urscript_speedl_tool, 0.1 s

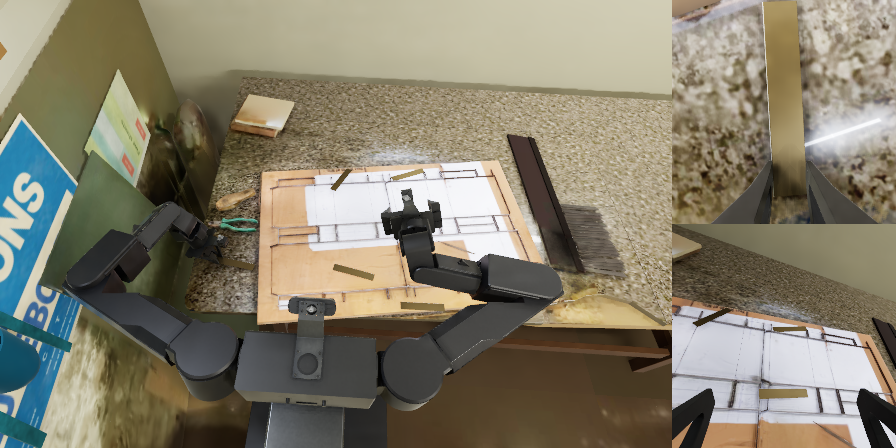R 212 795 596, 6 38 92, 96 -28 5, 99. L -357 1069 586, 38 92 -12, -26 -2 -97, 23. Camera 1088, 2 83 56, 100 -2 0

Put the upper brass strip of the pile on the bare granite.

speedl(in_tool([0.000, 0.000, 0.000, 0.00, 0.00, 0.00]), a=5) # right
rq_move(2) # right
speedl(in_tool([0.000, 0.000, 0.000, 0.00, 0.00, 0.00]), a=5) # left
rq_move(224) # left
